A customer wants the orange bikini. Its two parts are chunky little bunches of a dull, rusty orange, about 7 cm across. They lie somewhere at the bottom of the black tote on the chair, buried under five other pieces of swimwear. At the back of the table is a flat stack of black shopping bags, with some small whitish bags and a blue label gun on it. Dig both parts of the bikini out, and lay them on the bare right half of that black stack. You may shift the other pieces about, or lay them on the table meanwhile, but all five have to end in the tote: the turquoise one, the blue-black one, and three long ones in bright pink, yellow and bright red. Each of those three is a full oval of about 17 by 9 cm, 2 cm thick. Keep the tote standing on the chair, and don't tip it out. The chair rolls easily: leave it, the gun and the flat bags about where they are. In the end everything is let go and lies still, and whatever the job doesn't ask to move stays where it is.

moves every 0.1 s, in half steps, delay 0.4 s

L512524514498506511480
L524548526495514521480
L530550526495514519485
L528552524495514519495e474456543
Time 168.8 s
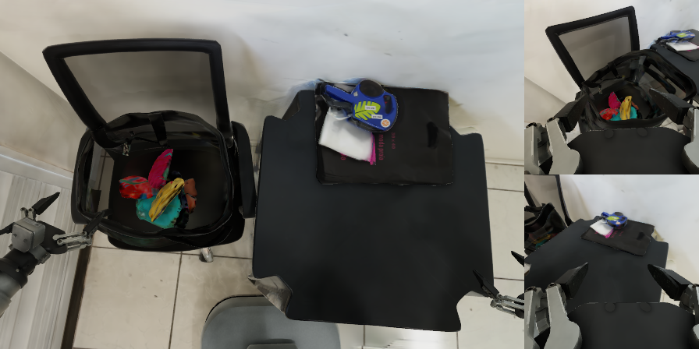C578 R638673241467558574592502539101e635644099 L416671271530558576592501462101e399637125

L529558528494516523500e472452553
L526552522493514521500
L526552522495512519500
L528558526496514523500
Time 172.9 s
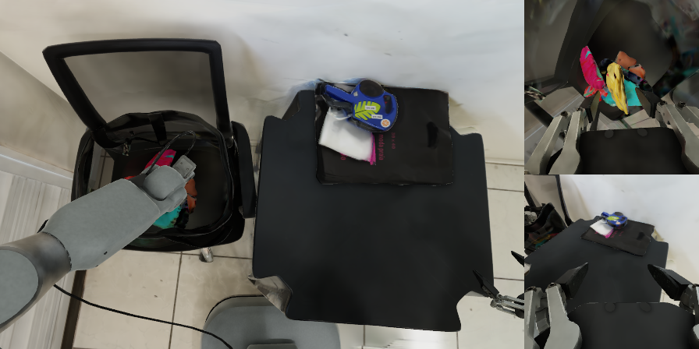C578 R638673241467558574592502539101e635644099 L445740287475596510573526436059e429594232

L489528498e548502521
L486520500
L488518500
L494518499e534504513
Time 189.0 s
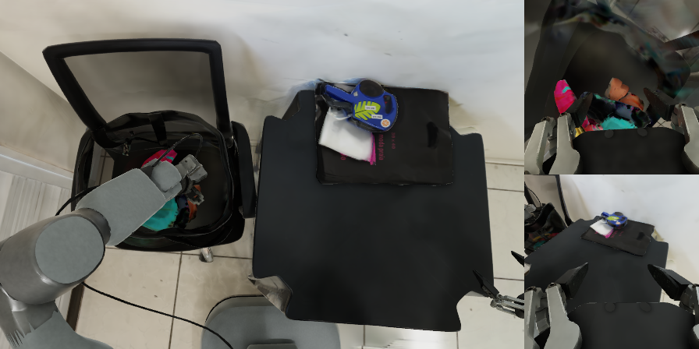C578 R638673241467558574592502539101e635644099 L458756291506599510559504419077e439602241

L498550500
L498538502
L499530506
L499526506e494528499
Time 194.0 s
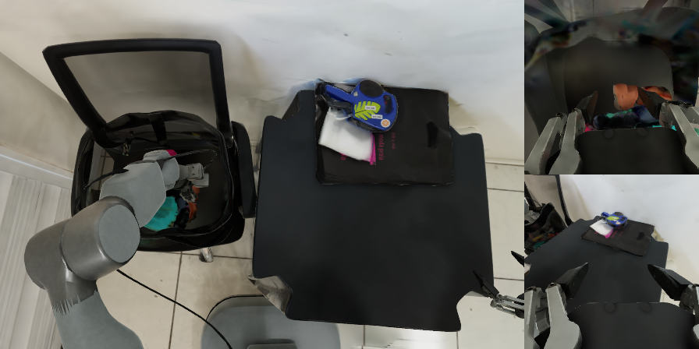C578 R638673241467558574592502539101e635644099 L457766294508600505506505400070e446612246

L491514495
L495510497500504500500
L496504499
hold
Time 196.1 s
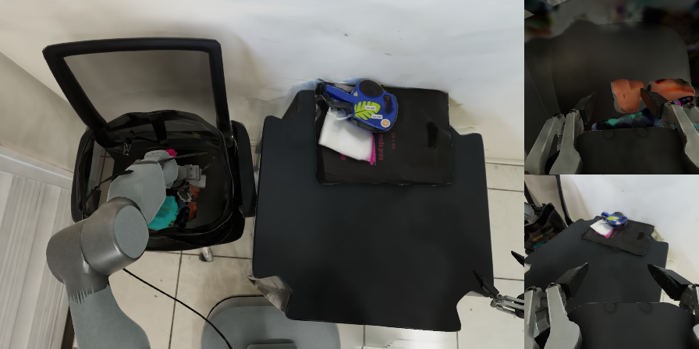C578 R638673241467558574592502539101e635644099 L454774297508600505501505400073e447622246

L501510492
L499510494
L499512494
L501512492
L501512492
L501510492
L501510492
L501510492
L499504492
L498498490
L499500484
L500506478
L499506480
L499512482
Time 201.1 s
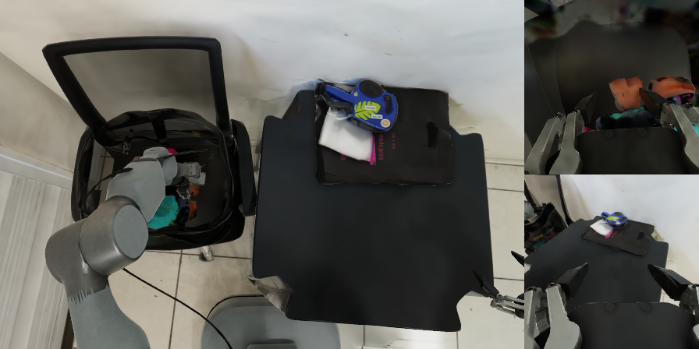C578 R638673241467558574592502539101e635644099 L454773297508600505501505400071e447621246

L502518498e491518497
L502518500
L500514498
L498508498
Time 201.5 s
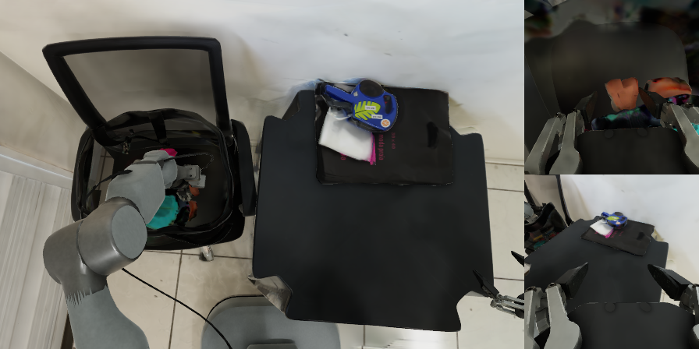C578 R638673241467558574592502539101e635644099 L454774296508600505500505400071e446622246

L500504500
hold
hold
hold
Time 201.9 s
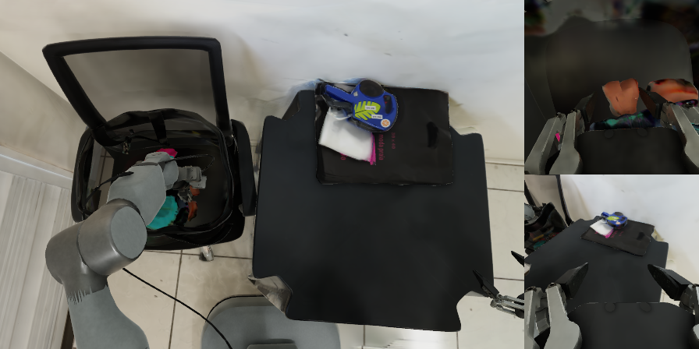C578 R638673241467558574592502539101e635644099 L454776296508600505501504400071e446624246

hold
hold
hold
hold
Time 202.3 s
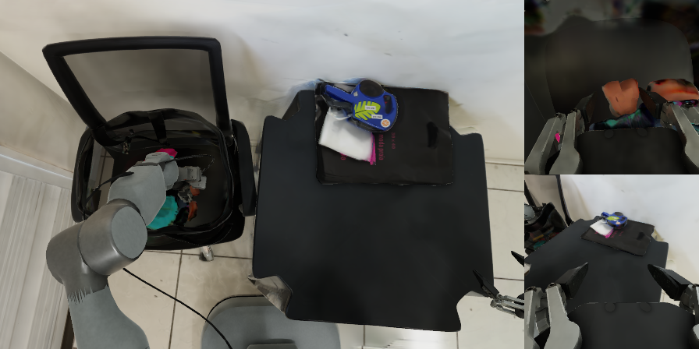C578 R638673241467558574592502539101e635644099 L454776296508600505501504400071e446624246

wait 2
L500500500500500500460
L500498498500500500460
L500498498500500500460
L500498498500500500460
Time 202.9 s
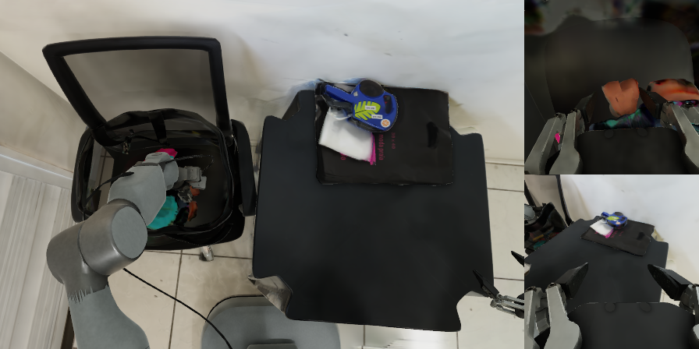C578 R638673241467558574592502539101e635644099 L454777296508600505501505400071e446624246

L500498498500500500465
L500498498500500500465
L506490501500500500465
L512482502
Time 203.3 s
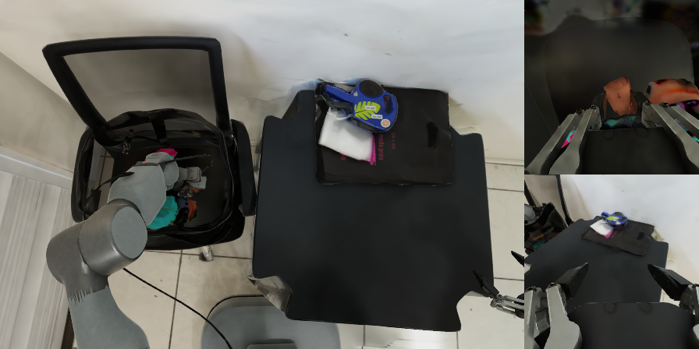C578 R638673241467558574592502539101e635644099 L454776296508600505501505400037e446624246

L517472503
L519468503
L513454504
L509442503
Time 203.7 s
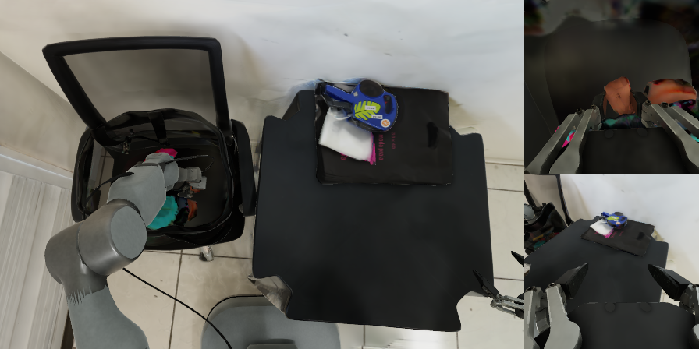C578 R638673241467558574592502539101e635644099 L455775296508600504501504400036e446622246

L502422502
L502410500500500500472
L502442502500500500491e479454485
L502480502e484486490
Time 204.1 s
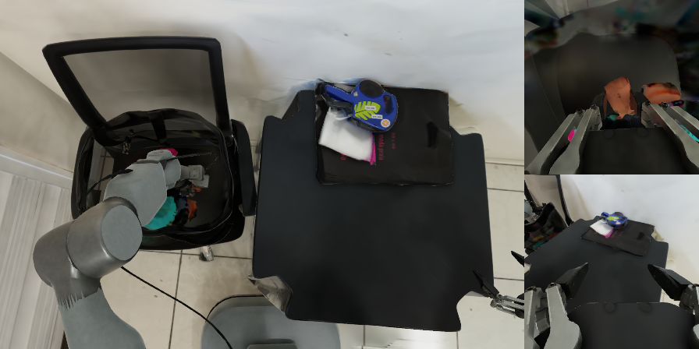C578 R638673241467558574592502539101e635644099 L457767296508600505501505400029e445614245

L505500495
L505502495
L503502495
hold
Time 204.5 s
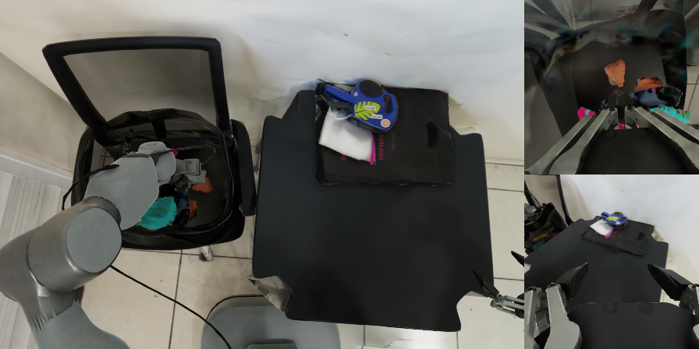C578 R638673241467558574592502539101e635644099 L457755297507600505501505400000e442605243

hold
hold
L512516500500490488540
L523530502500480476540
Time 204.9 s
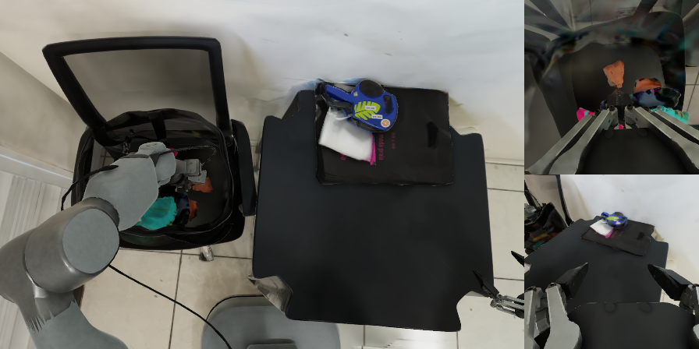C578 R638673241467558574592502539101e635644099 L457755296508600505501504400000e441607243

L517546503499482480540
L517550505500488488540
L517550505501494494539
L511544504500498498528
L509536507500500500513
L505520507
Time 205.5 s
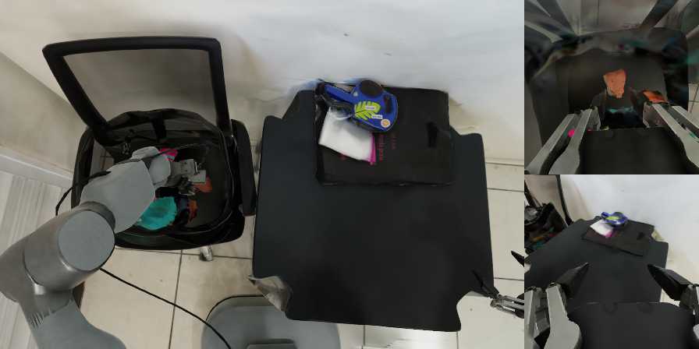C578 R638673241467558574592502539101e635644099 L462763296520598506513503401051e438614242

L503516506
L503516508
L505518505
L503516504
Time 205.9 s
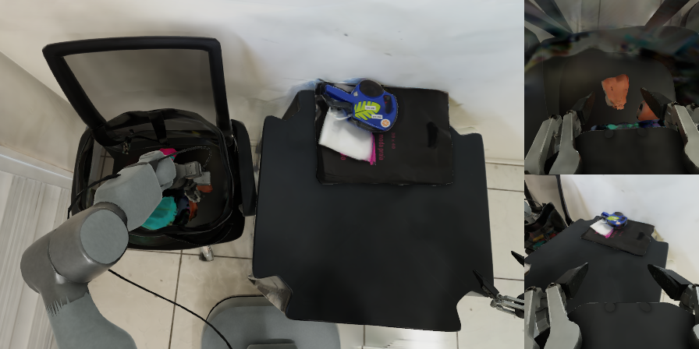C578 R638673241467558574592502539101e635644099 L464771296521598505513502401078e440621243

L503514506
L503512506
L505512505
L503510504
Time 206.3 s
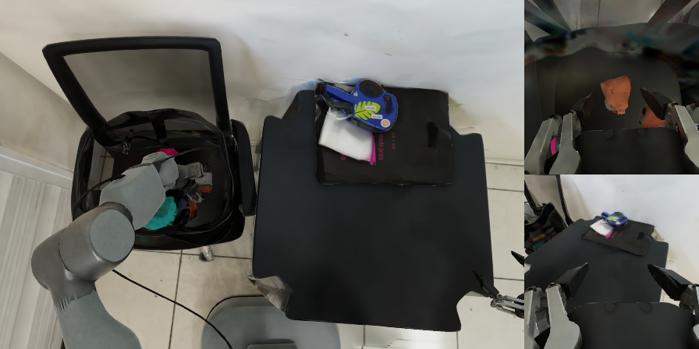C578 R638673241467558574592502539101e635644099 L464774296521598505513503401078e441624244

L503504504
L501500504
L501498506
L501498506
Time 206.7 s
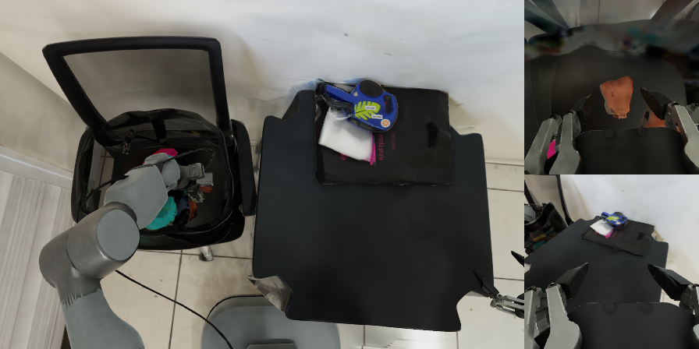C578 R638673241467558574592502539101e635644099 L465777297521598505513503401078e442627244

hold
hold
hold
hold
L504500499500500500495
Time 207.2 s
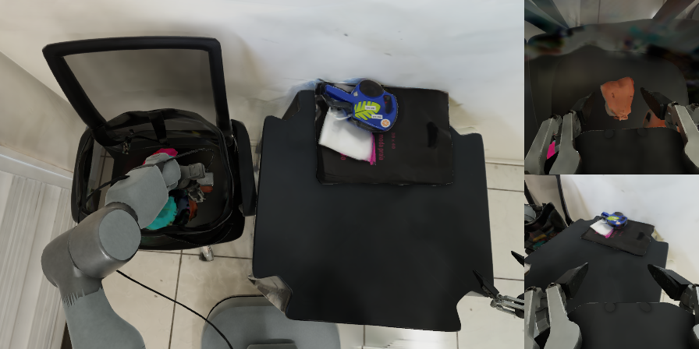C578 R638673241467558574592502539101e635644099 L465777297521598506513503401078e442627244

L508500501500500500495
L506500501500500500495
L502500500500500500495
L500500498500500500495
L500500498500500500495
L500500498500500500495
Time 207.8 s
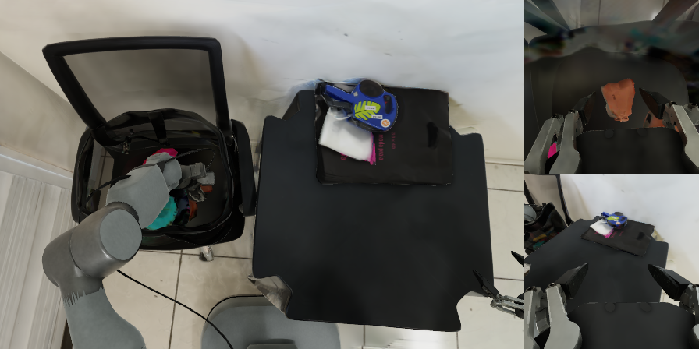C578 R638673241467558574592502539101e635644099 L466776298521598506513503401074e442627244

L498500500500500500495
L498500500500500500495
L498500500500500500495
L498500500500500500495
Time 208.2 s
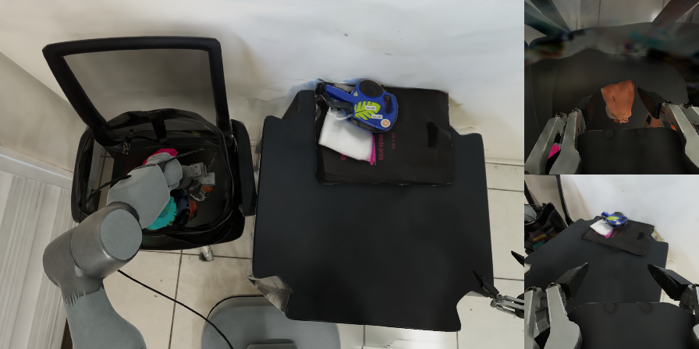C578 R638673241467558574592502539101e635644099 L466777297521598506513503401068e443627244

L498500500500500500495
L500500500500500500495
L500500500500500500495
L500500500500500500495
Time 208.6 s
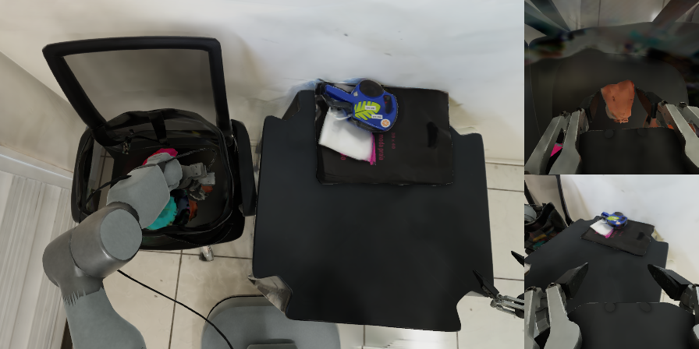C578 R638673241467558574592502539101e635644099 L466777297521598506513503401062e442627244

L500500500500500500495
L500500500500500500495
L500500500500500500495
L500500500500500500495
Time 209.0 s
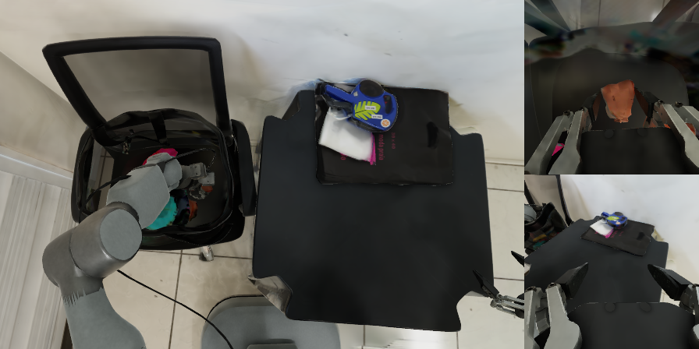C578 R638673241467558574592502539101e635644099 L466776297521598506513503401057e442627244

L500500500500500500495
L500500500500500500495
L500500500500500500508
hold
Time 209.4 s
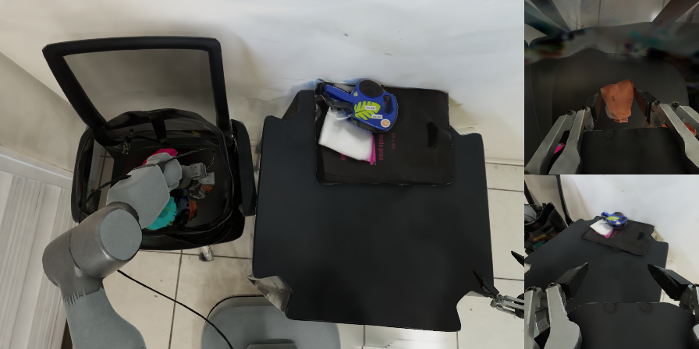C578 R638673241467558574592502539101e635644099 L466776297521598506513503401053e442627244

hold
L498490498500500500507
L496482499
L494470501
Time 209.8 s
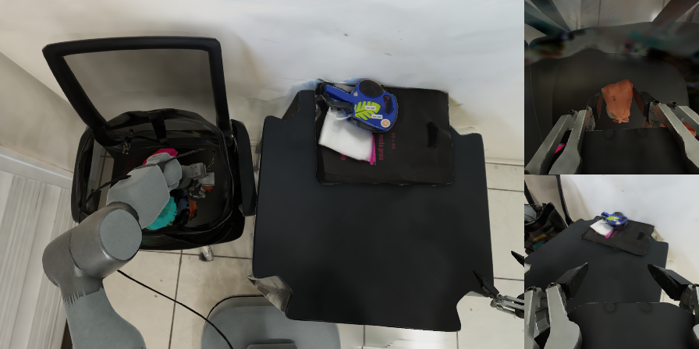C578 R638673241467558574592502539101e635644099 L466776297521598506513503401051e442627244

L494464499
L489450498
L488440498
L492460501
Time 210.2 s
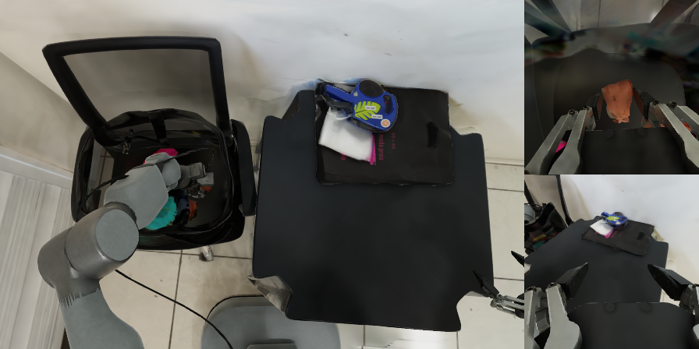C578 R638673241467558574592502539101e635644099 L465774297521598506513503401050e441624244

L500486500
L501500496
hold
hold
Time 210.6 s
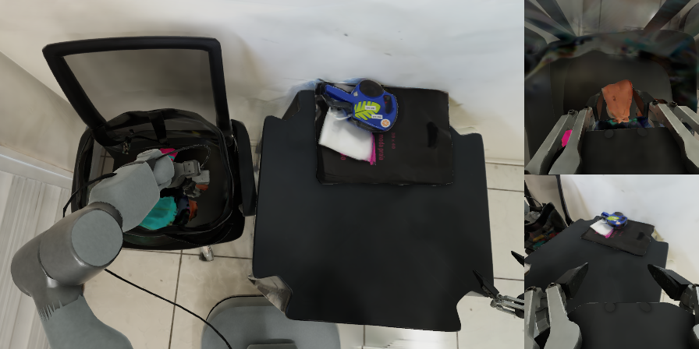C578 R638673241467558574592502539101e635644099 L463764297521597506514504401050e438617243

hold
R490500504500498500500 L500486498500498498500
R483500505502496498500 L500474498500496498500
R475500506502494498500e507466495 L500468500500494498500
R475502506502494498500e509456494 L502470500499496496500
R476506504500494498500 L502470498499496496500
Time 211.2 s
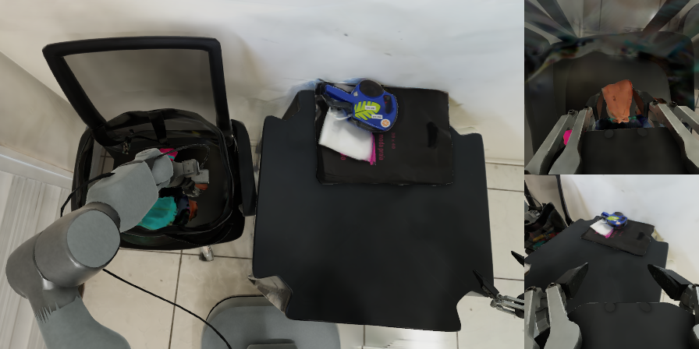C578 R638673241467559574592502539101e635643099 L463764296522597506514503401050e437615242

R476502504502494498500 L500468498499494496500
R475502506502494498500e508472499 L502468498499494496500
R475502506502494498500e510466500 L500470498
R474504504500494498500 L502470498499496496500
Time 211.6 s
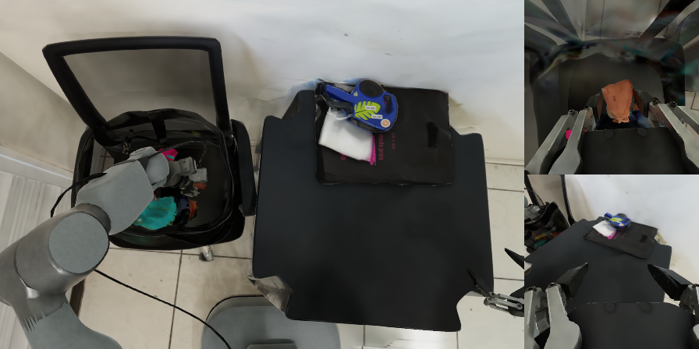C578 R634673242466558574591500542101e637638099 L463758296523597506517502402050e435610240

R477502506502494498500 L502470498499494496500
R475502506502494498500 L500470498502494498500
R477504506502494498500e507478503 L502468498501496496500
R475502506502494498500e509474503 L502468498499496496500
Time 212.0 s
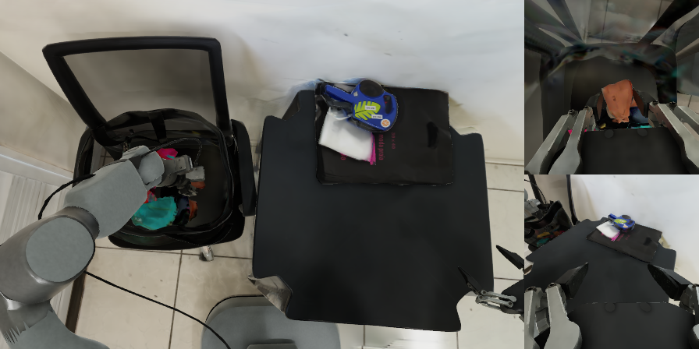C578 R629673243464557573589498545101e638635099 L463752295525597506520501402050e432606238

R476504504500496498500 L500470500499496496500
R474500504502494498500 L502470500499496496500e479484483
R474500504502494500500 L500470498500494498500e479484481
R475502506502494498500 L504468499501494496500
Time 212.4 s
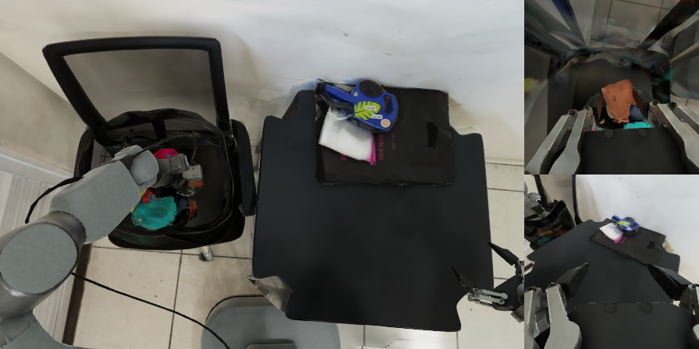C578 R625674245462557573587496549101e639633100 L462746295527596507524501403050e429602235

R475502506502494498500 L506466501501496496500
R473500506504494497500e509488507 L502468500499496496500
R475500508504494497500e509486507 L502468500499496496500
R474504504500494500500 L500470498499496496500
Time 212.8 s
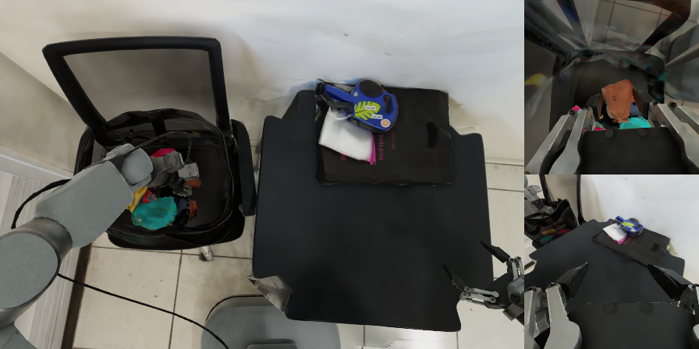C578 R621674245460557572586495551101e641631101 L462740294529595508527500404050e426598232

R476504504500494500500 L500470498500496498500
R476502504502494498500 L500470498500494498500
R475502506502494498500 L502468498501494496500
R473502506502494498500 L500468498501496496500
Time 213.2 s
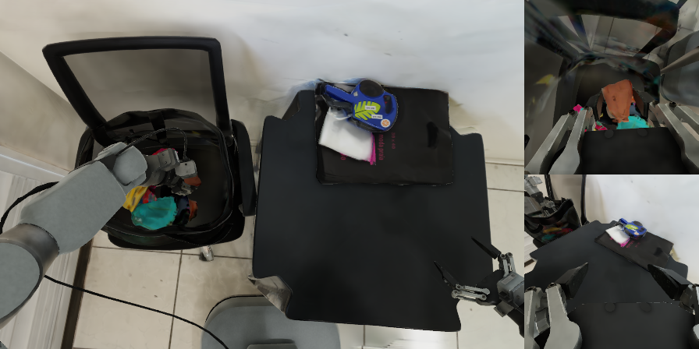C578 R616674247458556572583492555101e642630102 L462734294531595508530499405050e424595229

R475500506502494498500 L500468498499496496500
R475500506504494497500 L502468500499494496500
R477500506504494497500 L502470500
R475500506 L502470498499496496500
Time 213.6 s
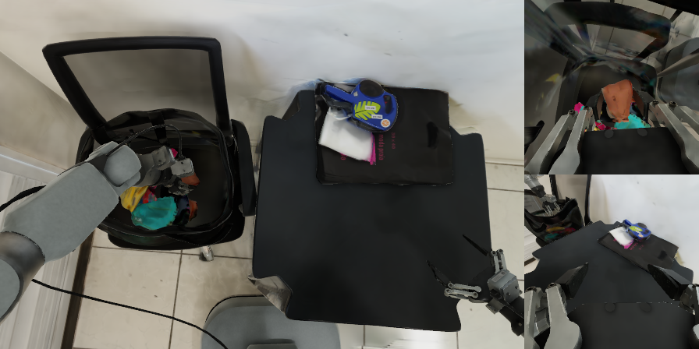C578 R612675248456556571581491558101e644630104 L462728293532594510534498406050e422591226

R475500508502494498500 L504470497499494496500e482492478
R473500506502494498500 L502470498499494496500
R475500506502494498500 L508468499501496496500
R474502504502494498500 L506466501501496496500
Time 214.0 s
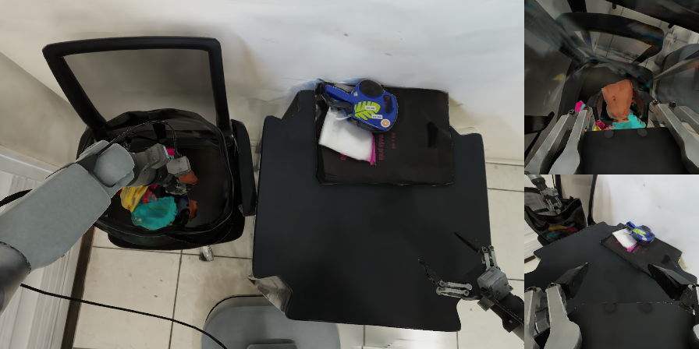C578 R607675249455555570579488560101e645630106 L462722293534593510536497407050e419588223

R477502506504494497500 L504468499499494496500
R477500506504494499500 L502470500499494496500
R475500506502494500500 L506470497499496496500
R475500506502494498500 L510470496499494496500
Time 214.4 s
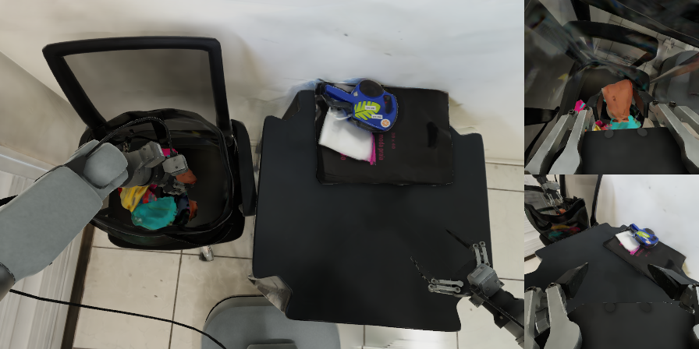C578 R603675250453555569577487563101e647630108 L462716292536593511540496408050e417586219

R475500506502494498500 L510470498501494496500
R477502506502494498500 L510470498501494496500
R477502506502494498500 L510470496499494496500
R475500506502494498500 L510470498499494496500
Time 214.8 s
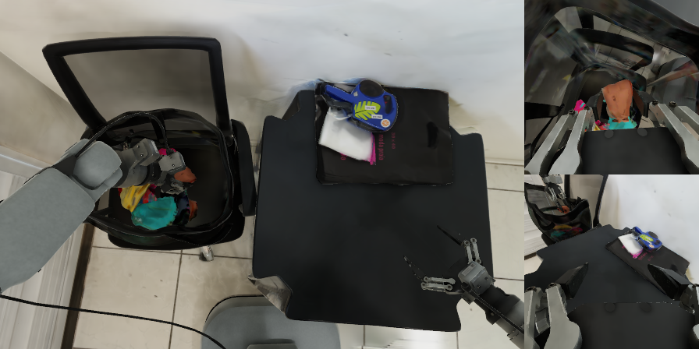C578 R598675252451555568574485566101e649630110 L463711292538592512544494410050e415584215

R475500506504494497500 L510470498499494496500
R476500504504496497500 L514472496499494496500e484498478
R476500504502496498500 L517474495501494496500e484500478
R474500504502494498500 L522474499501494494500
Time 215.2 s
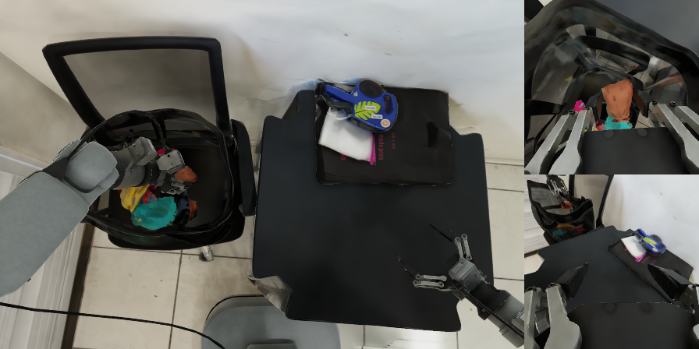C578 R594675253449555567571483568101e652630114 L465705291539591514547493412050e413582212

R475500506502494498500 L522472497499494494500
R475500506502494500500 L520472497501492494500
R475500506502494498500 L520472499501492496500
R477502506502494498500 L520476497499494496500
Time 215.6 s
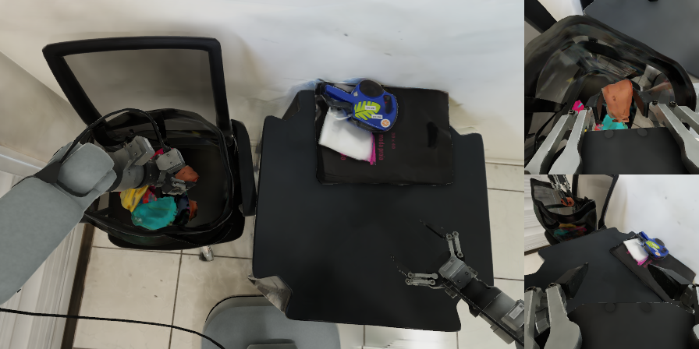C578 R590676254448555566569481570101e654629117 L467700290541590515551491415050e411581208

R476500504502494498500 L524478498501496496500
R477500506504494497500 L526482496501494494500
R475500506504494497500 L528482496499494494500
R474502504502494500500 L528482496499494496500e508484497
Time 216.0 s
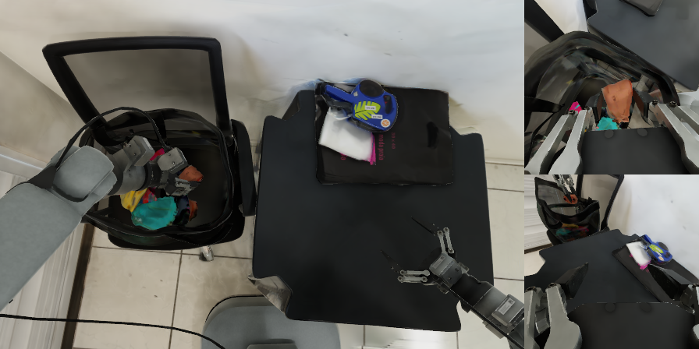C578 R585676255446554565566479572101e656629121 L471695290543589517556488418050e410580205

R474500504502494498500 L530482497501494496500e510482496
R477500506502494498500 L527484494499494496500
R477500506502494498500 L523486494499494496500
R479502505502494498500 L528488496499494496500
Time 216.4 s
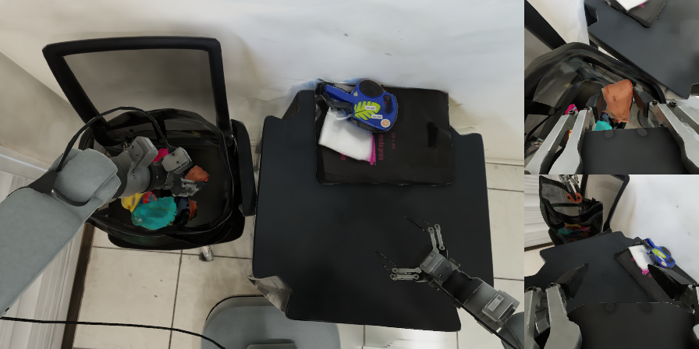C578 R581676256445554564563477574101e658628125 L476692289546587519559486421050e409579203

R477502506504494497500 L532492497499494496500e511486502
R477502508504496497500 L532494495501494496500e515484506
R477502506502494498500 L530494495501496496500
R476502504502494498500 L529496493499496496500
